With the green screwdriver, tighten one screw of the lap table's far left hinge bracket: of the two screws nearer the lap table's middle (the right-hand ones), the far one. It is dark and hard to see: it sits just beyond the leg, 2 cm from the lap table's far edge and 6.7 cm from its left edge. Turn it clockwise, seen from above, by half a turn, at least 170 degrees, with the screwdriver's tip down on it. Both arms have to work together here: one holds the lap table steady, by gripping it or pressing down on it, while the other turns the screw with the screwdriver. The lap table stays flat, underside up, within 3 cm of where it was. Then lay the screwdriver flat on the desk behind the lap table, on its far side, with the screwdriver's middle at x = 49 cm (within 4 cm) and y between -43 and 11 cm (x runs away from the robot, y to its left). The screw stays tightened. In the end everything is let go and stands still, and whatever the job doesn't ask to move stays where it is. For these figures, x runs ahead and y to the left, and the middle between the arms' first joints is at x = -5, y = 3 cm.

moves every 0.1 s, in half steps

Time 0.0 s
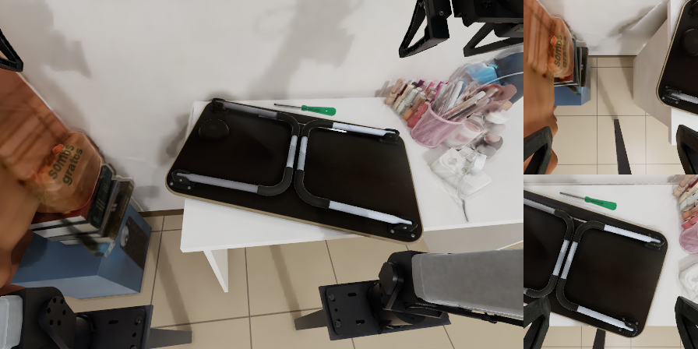C554 R570537337495588548599500510098 L422540320495591542599500511098

R496516520498512506500
R494532539495524512500
R488560571491546524489
R485582594489562529489
R484590607489574535487
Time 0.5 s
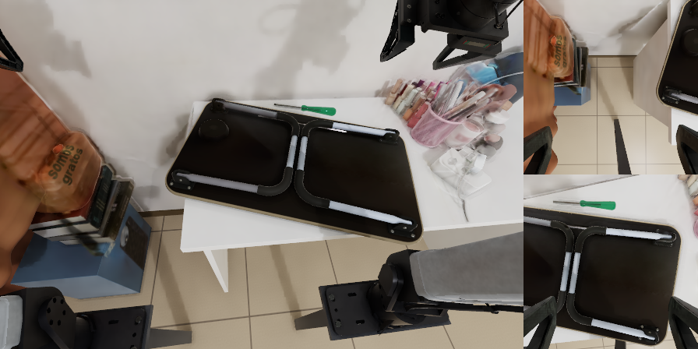C554 R568547347495590543599510491087 L422540320495591542599500511098

R487590609491580536493
R490584606495584537490
R490584603495586537493
R486584598494586539489
R486586595492586538493
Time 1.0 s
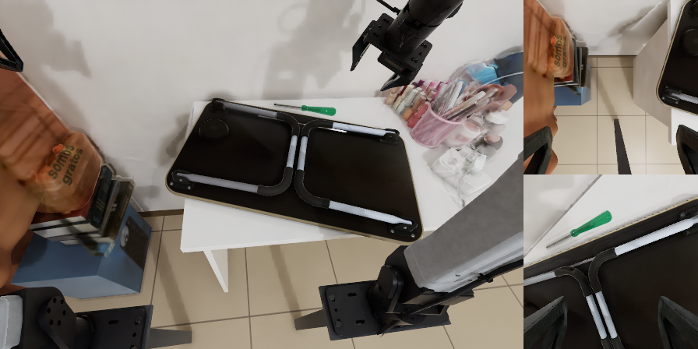C554 R566567366494593536579527445070 L422540320495591542599500511098

R487582588492586538490
R485572587495586537493
R486564582495584537489
R485562578494584539493
R482562568492584540489
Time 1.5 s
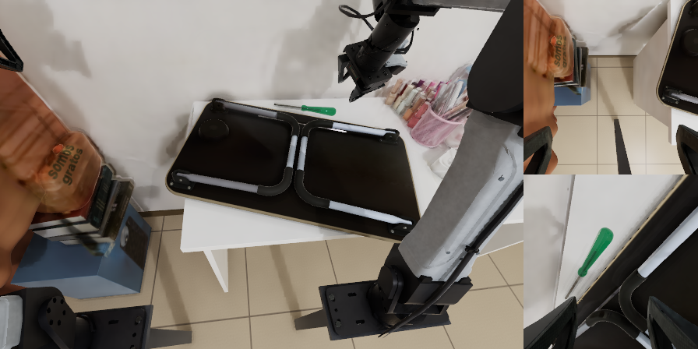C554 R564584381493594533535533412054 L422540320495591542599500511098

R481564560491584542493
R482556547492576538491
R482546540492568535495
R486540533494550526500
R486538530496534517500
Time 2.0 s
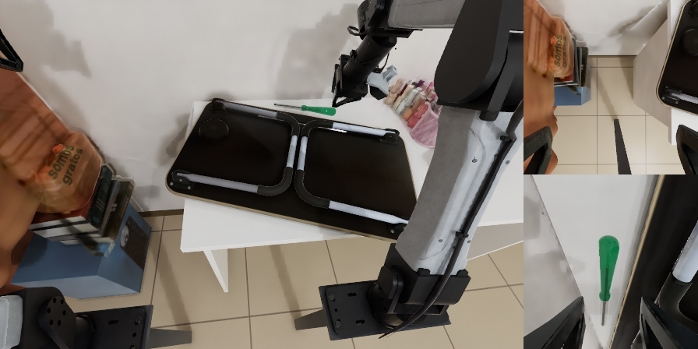C554 R562596388488594532491531405045 L422540320495591542599500511098

R489526519497520510500
R491514511498510506500
R492504506499504504500
R492500504
R492500504
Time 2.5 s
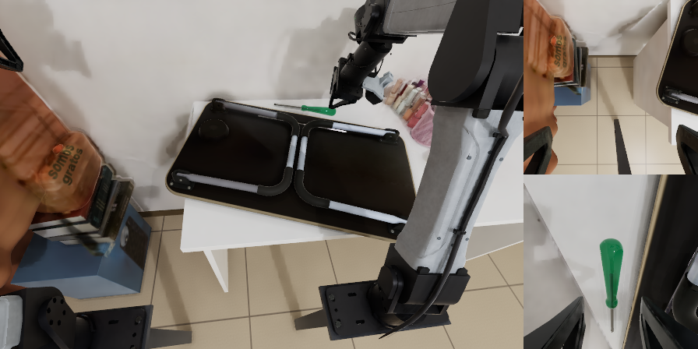C554 R562598390487594533484530406045 L422540320495591542599500511098

R492502501
R493502499
R494506495
R497508495
R499506494
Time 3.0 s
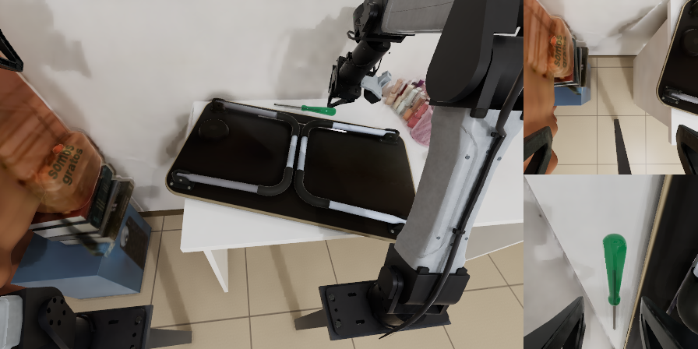C554 R561598391487593533484531406045 L422540320495591542599500511098

R501502496
hold
hold
hold
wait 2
R501514506500500500494
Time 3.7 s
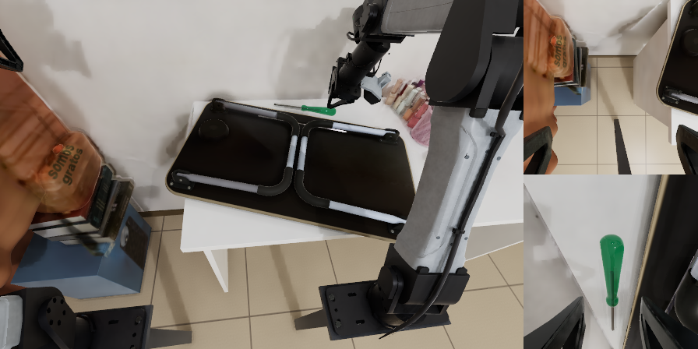C554 R561598390486594532484530406043 L422540320495591542599500511098

R502530510500498500494
R500550516500498500495
R499558520
R499550520
R497540519
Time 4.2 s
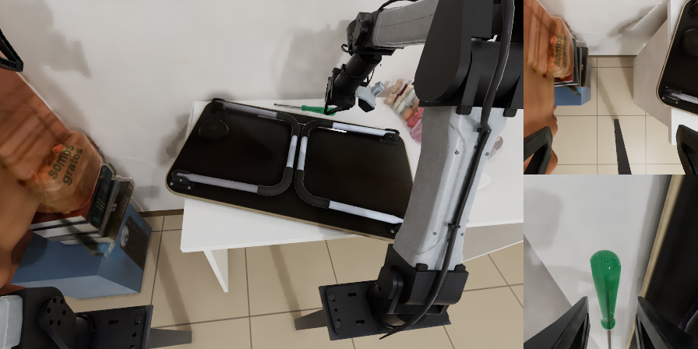C554 R561607392486595530484527405038 L422540320495591542599500511098

R496532517
R496526515
R495526512
R494524511
R496522505503500500492
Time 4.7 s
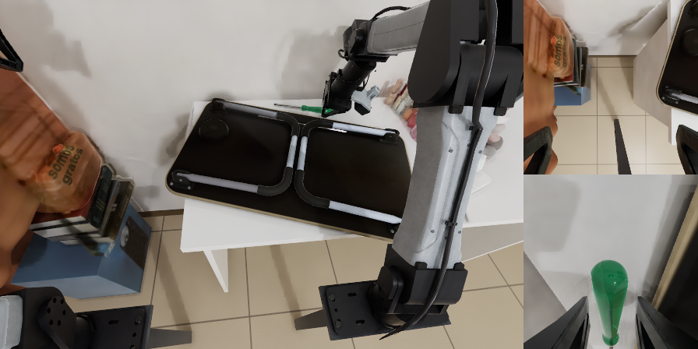C554 R560610394486594531484528405036 L422540320495591542599500511098

R497522497503500500493
R498518496
R499520489
R499522486
R499522486
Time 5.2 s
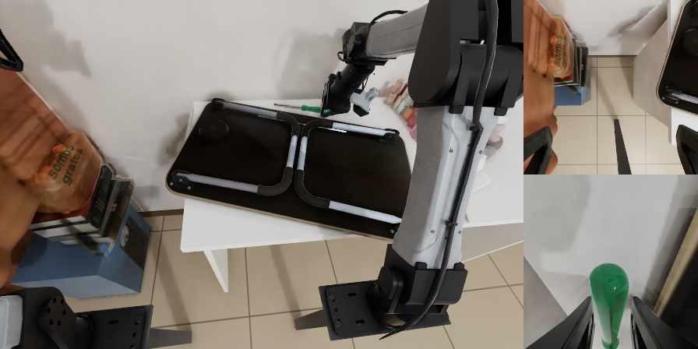C554 R560611394486593533484531406031 L422540320495591542599500511098

R497522487
R500522487
R500522487
R500522487
R497522487
R499522489
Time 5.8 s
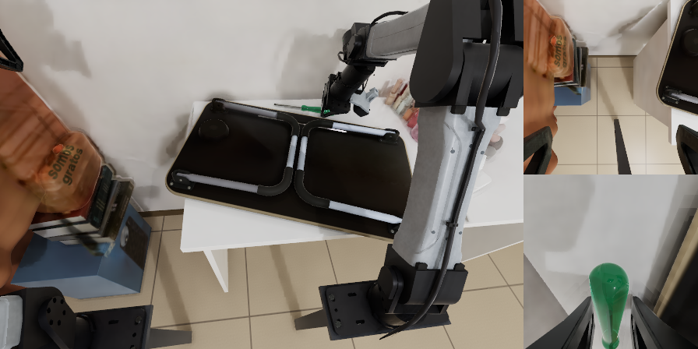C554 R560611394486593534484531406031 L422540320495591542599500511098

R500522487
R497522487
R497522487
R497522487
R499522489
R499522489
R499522489
R499522489496500499469
R497522487496500499469
R499520489496500499478
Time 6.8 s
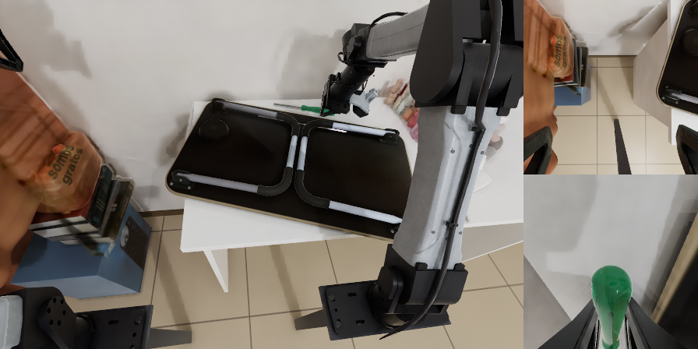C554 R560612394486593534484532407022 L422540320495591542599500511098

R499520486493500499478
R499518486493498499478
R499506492497500500490
R500490500500500500490
R500476503503498500490
R499464504508496499490
R497430513519490495490 L505504509501502498500
R493396520530484491490 L510510519504506495500
R477348531550466484490 L522520542506510492489
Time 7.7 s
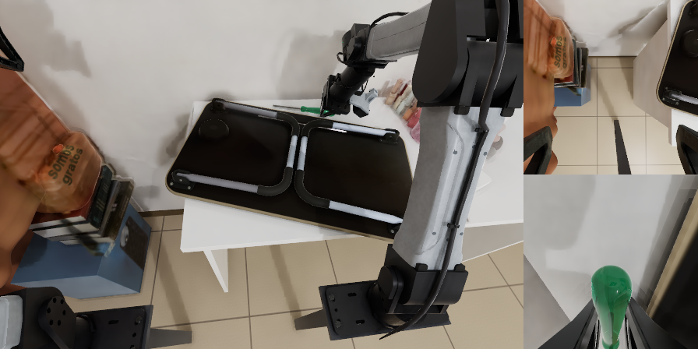C554 R559610393486593535488534407022 L422541321496591542599500510096

R464302546568452478490 L535530561510516488489
R449276559584438468490 L550540583517522483483
R436272564592430462490 L559544598519524480488
R426294555590428455490 L564544608524526478483
R422314547589430449490 L568540616528526476489
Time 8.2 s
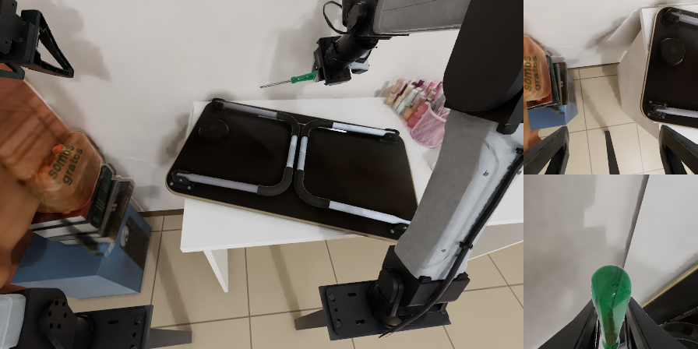C554 R546583398480577561530564429022 L431551335510588546599490496069

R420326540589432446490 L569540614528526476484
R418324536591434443490 L572538614528526476489
R415318533594438443490 L576538612528526476484
R413312529598440441490 L577538611529526475490
R410314521601442441490 L578538606529524475485
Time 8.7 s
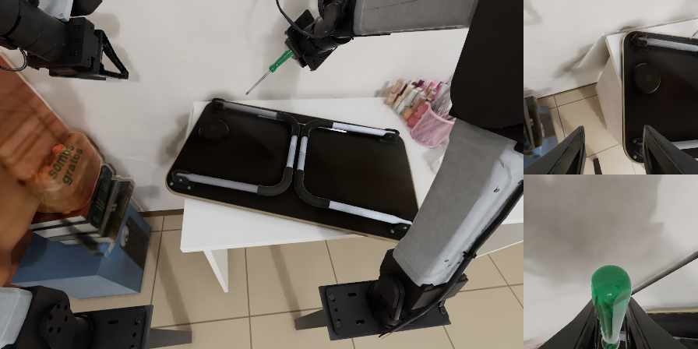C554 R527569401469558576572566479022 L444563354529580552596479479044

R408318514602446439490 L578536606528524476490
R406326507604450441490 L581536606528526476485
R404330503607452440490 L582536605528526476490
R400344498605454442490 L583538600526526475485
R399356497604458443490 L583536597526526475490
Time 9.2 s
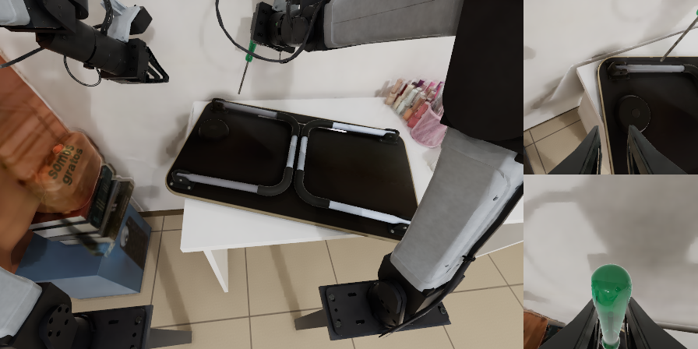C554 R503556399453533582588527539022 L459577373547569554587470462018

R405402502586466452490 L586532597528524476486
R413450508570472459490 L586524600529524477491
R442494520545484475490 L580510595525518482492
R467510524526492485490 L572504586521512487500
R490488525518498497490 L556496567516506490494
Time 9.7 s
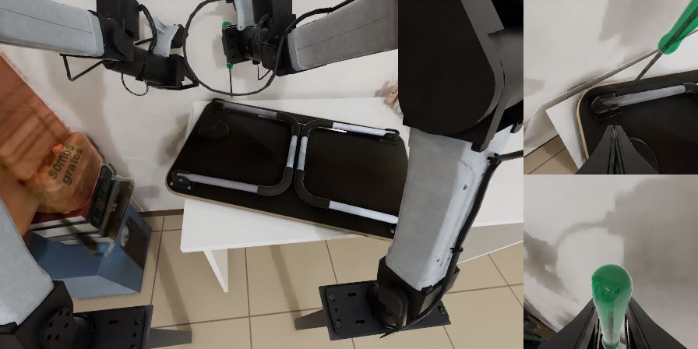C554 R490565399447531579584503555022 L471586387557562554581467452001

R498462524520502504490 L545496553512504492500
R498438522522502508490 L529494534509502495500
R499428520524502509490 L516492524507502495500
R500424518524502509490 L510492516505502497500
R500422518524502509490 L508492515505502497500
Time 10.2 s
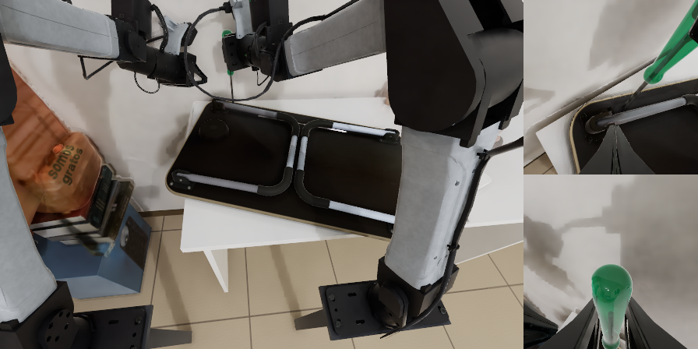C554 R490569399448533579584502555022 L474587391558559555580467450000

R500422518524502509490 L508494512
R500422518522502511490 L508496512
R499426517521502509490 L508496509
R501436514516502508490 L508494506
R502456507512500505490 L507494501
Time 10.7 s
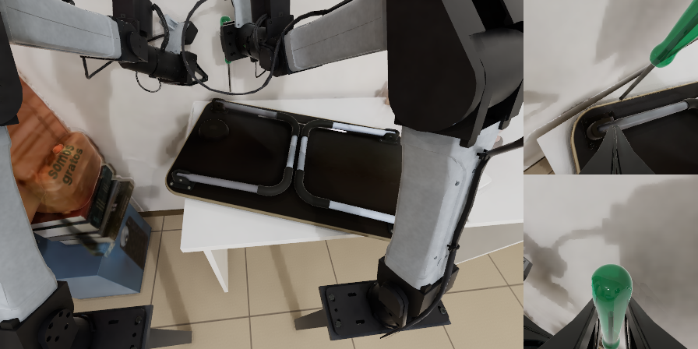C554 R489562401447525581584501555022 L475586392559558556580467450000

R503476503506500502490 L506496499
R501488498
R503490497
R503492497
R503492497
R501492498
R501492498
R501492498
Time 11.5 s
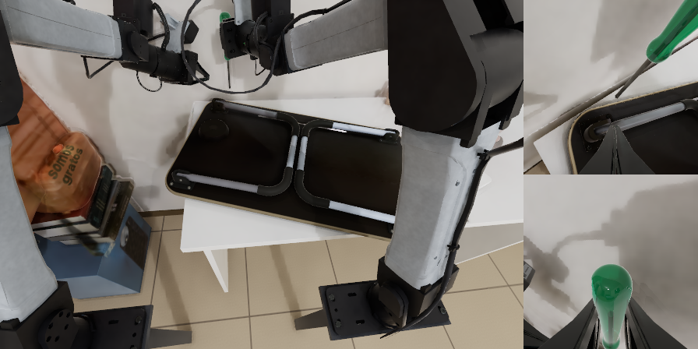C554 R489560401447523581584500555022 L476586392560557556579467449000

R501494498
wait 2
R502504501
R500506500
R500504500
R500506500
R500504500
R500504500
R500504500
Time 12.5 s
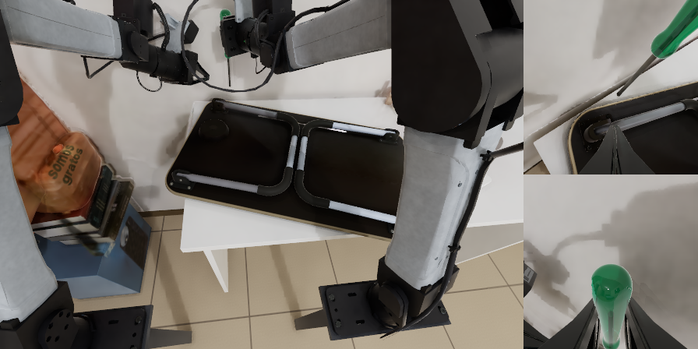C554 R489559401447523582584500555022 L476586392560557556579467449000

hold
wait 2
L495514496499506507500
L491526492498512514500
L488548490498522524500
L486564489496528533500
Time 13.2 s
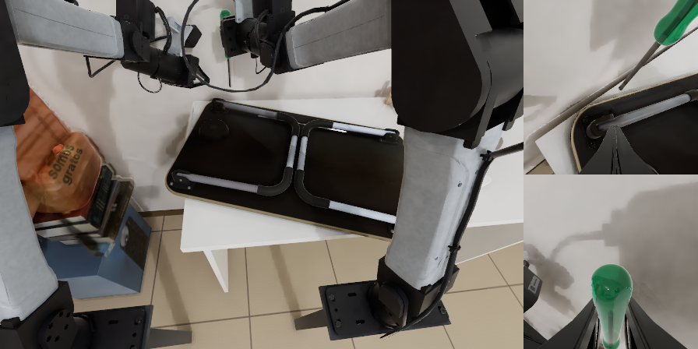C554 R489559401447523581584500555022 L476589392560561552578472444000

R498508499500510500490 L486578489495534537500
R498514496502520501490 L485586490494536542500
R498524493502534501490 L486584491496530536500
R495534488500544503490 L486576491496524530500
R496536489500536503490 L488552490496516520500
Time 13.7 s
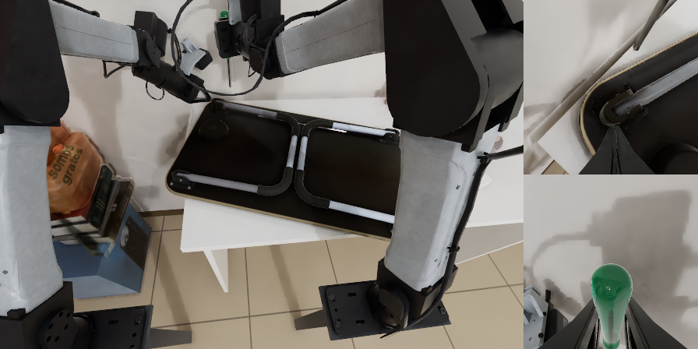C554 R488559400458522588590499543022 L474604392556572541571484431000

R505544491497542503490 L488540495498508514500
R514554496497548503490 L490532500501504508500
R514556499496540502490 L492524501501502506500
R508564496496536499490 L493530499
R505566497496532499490 L491534495
